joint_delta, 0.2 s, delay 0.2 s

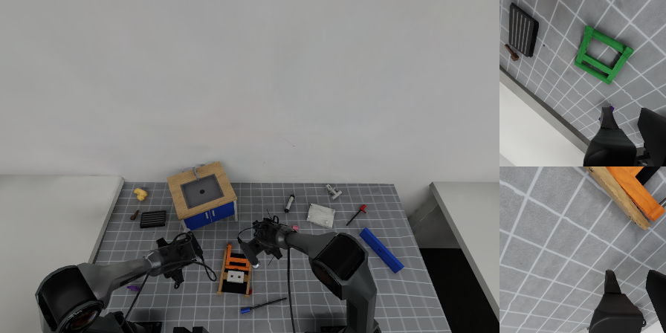R joints 44 111 -60 -23 34 -64, 298 -85 70, 26 -6 -96, 80 57 18, 34. L joints -44 89 -39 30 61 -11, 198 241 128, 13 45 -88, -78 -50 -38, 29. Camera -78 -27 965, 63 1 -78, 1 -100 0

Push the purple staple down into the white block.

R448527455515520643501 L522572561551474600499
